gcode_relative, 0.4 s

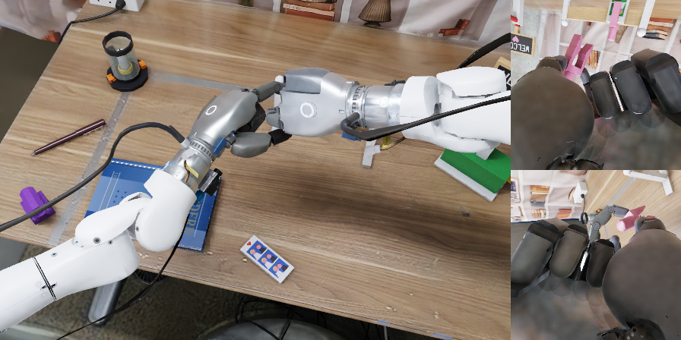R 515 92 278, 70 19 -69, 6 -98 -20, 30, tips -44 -145 235, -42 -183 234, -11 -138 135, 9 -142 131, 21 -151 119. L 530 102 248, 42 -76 -50, 91 33 26, 23, tips -51 155 227, -51 188 228, -18 148 133, 0 151 127, 13 162 117. Camera 28 57 903, 51 11 -86, 20 -98 0

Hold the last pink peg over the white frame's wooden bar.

T1 G91 G1 X8.3 Y2.2 Z-8.6 A0.0 B0.0 C0.0 S30.1
T2 G91 G1 X0.0 Y0.0 Z0.0 A0.0 B0.0 C0.0 S0.0
